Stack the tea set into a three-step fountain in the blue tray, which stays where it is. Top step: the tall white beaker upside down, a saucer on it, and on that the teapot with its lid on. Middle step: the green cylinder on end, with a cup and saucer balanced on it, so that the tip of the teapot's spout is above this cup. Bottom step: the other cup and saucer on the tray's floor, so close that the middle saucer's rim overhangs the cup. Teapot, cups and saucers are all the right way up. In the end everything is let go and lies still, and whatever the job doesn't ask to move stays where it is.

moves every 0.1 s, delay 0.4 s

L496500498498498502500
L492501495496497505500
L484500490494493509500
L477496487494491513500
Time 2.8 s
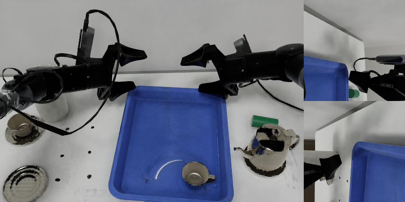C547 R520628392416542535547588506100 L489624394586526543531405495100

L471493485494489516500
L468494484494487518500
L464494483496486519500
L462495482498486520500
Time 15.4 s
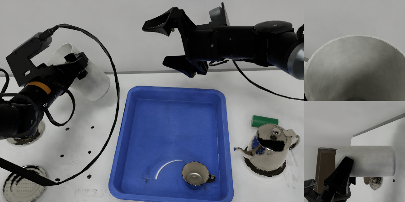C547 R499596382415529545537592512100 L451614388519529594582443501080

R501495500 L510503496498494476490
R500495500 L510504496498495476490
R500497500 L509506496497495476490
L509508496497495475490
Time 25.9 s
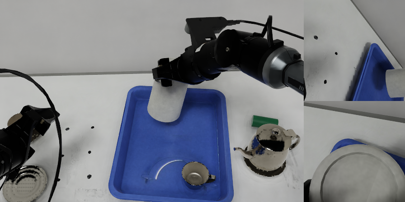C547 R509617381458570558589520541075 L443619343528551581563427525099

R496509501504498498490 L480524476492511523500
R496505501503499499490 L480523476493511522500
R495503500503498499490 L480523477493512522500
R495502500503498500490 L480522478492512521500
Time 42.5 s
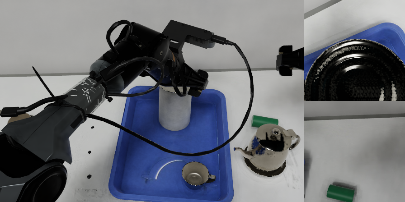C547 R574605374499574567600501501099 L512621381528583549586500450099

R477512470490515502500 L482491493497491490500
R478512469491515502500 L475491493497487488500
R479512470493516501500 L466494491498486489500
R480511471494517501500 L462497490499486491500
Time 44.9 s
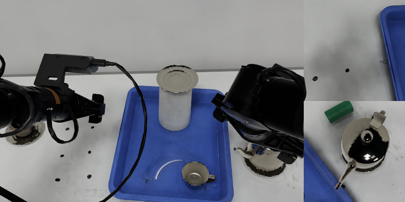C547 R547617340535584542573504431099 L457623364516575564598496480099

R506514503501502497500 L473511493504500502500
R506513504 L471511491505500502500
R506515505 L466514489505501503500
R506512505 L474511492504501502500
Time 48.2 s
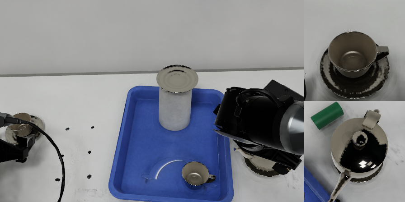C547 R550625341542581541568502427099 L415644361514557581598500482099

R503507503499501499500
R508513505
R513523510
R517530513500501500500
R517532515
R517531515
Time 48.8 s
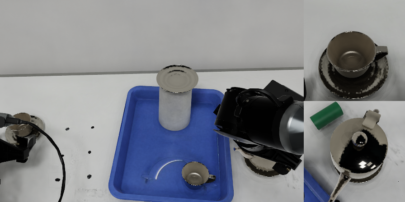C547 R551626341543581541568501426099 L415644361515557581598500482099

R514526513
R511522512
R508516509
R506512506
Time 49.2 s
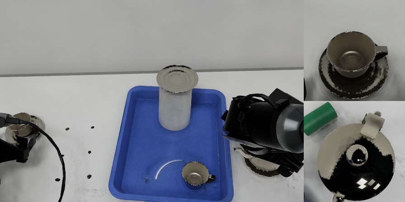C547 R557636346544581540566501425099 L415644361515557581598500482099

R503507503
R501503502
hold
hold
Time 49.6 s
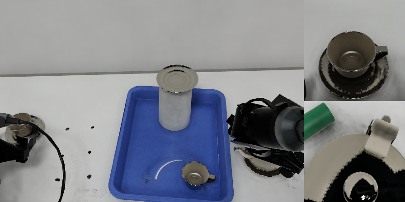C547 R560642349543581540567501425099 L415644361515557581598500482099

R500501500500500500466
R500500500500500500466
R500500500500500500479
R501500500500501499484
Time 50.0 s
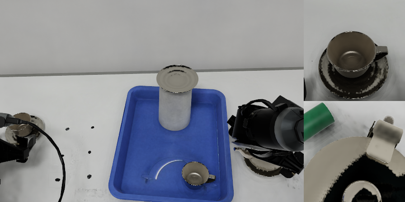C547 R561643349543581540567501425099 L415644361515557581598500482099

R500500500500501500484
R500500500500500500484
R501493500
R501486500
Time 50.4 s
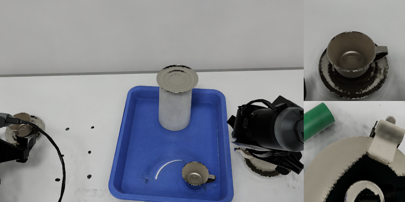C547 R560643349543581540567501426082 L415644361515557581598500482099

R501478499
R501470500
R500467502
R499468503
R499476503
R499483503
R499487503
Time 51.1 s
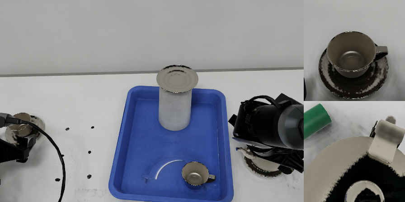C547 R561640348544581538567499426082 L415644361515557581598500482099

R499487503
R499487504
R499487504
R499489503
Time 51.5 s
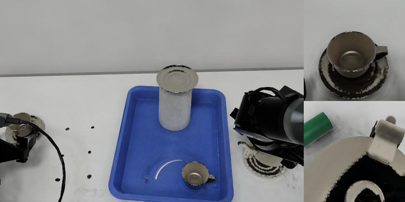C547 R561636348544581538567499425082 L415644361515557581598500482099

R499493502
R499497501
hold
hold
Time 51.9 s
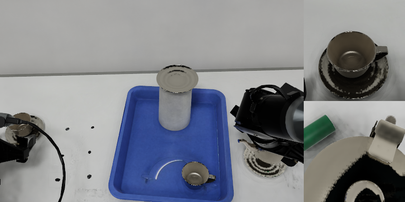C547 R561634349543581539567500425082 L415644361515557581598500482099

hold
R495494503500498500490
R491488506500495500490
R484476511500491499490
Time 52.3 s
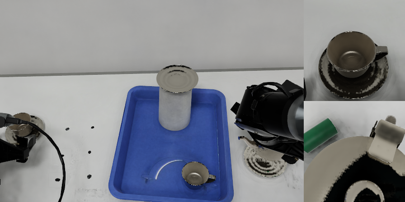C547 R561633349543581540566501425082 L415644361515557581598500482099

R478467515500487499490
R470458519500482500490
R466453521500479500490
R464452522500477500490
R463453523500477499490
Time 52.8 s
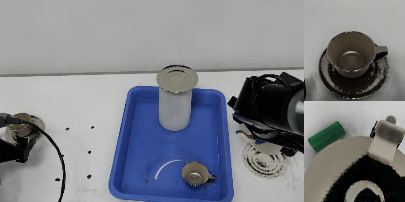C547 R558628352541581542570501429082 L415644361515557581598500482099

R462458522500476499490
R461463522500476499490
R461473522499476499490
R461480522499476499490
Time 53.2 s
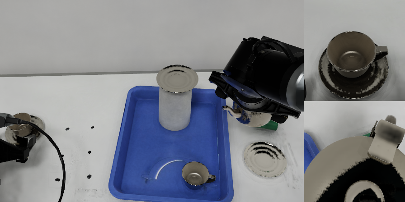C547 R547613359531581550584501446082 L415644361515557581598500482099

R471489516500482499490
R470493516500482499490
R466495519500480500490
R460496522501477500490
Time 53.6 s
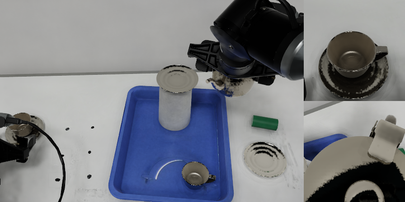C547 R536600366518581557595501469082 L415644361515557581598500482099

R458498523501475500490
R470500516501483500490
R473503514501484500490
R475505514501485501490
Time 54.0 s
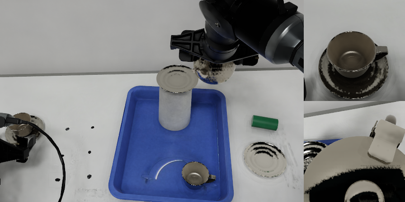C547 R527596372506581558599500489082 L415644361515557581598500482099

R475505515502485501490
R480508512502488501490
R486510509502491501490
R489510509502494502490
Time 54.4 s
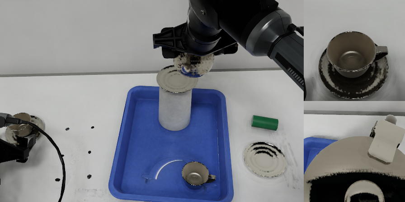C547 R516597377494582557599499512082 L415644361515557581598500482099

R490508510503495502490
R493507509503497502490
R495507508503498502490
R496508507503499502490
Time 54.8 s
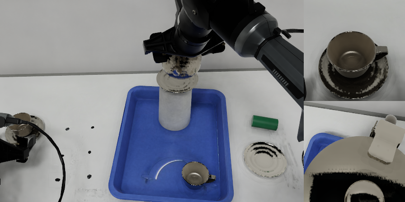C547 R512600378488583555598499522082 L415644361515557581598500482099

R497508507503499503490
R497505507503500503490
R498500507503500503490
R497495506504500503490
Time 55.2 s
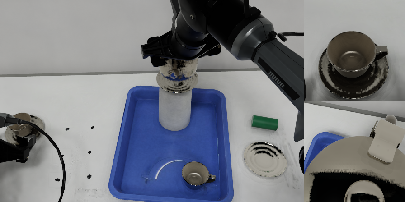C547 R510603379487583555597499525082 L415644361515557581598500482099

R497495506504500503490
R497495506503500503490
R497494506503500503490
R498495505503500503490
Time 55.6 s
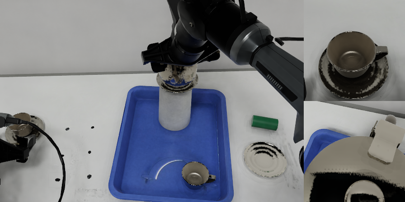C547 R510606379487583554597499526082 L415644361515557581598500482099

R498495504503500502490
R499497502
hold
hold
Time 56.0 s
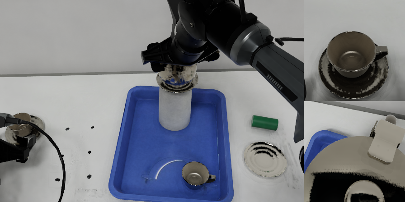C547 R510606380486582555597499526082 L415644361515557581598500482099

hold
hold
hold
hold
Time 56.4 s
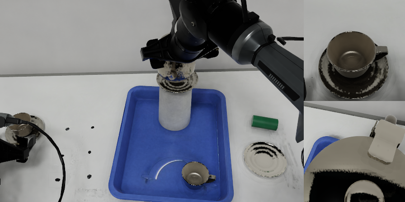C547 R510604381484581557597500526082 L415644361515557581598500482099

hold
R499504501
R499508501
R500508501
R500508501
R500507501
R500506501
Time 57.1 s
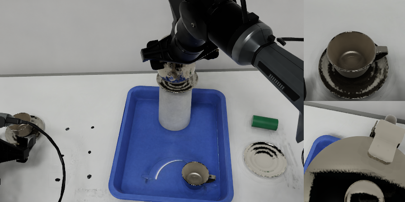C547 R510605380485581557597500526082 L415644361515557581598500482099

R500506501
R500506501
R501507501
R501508500
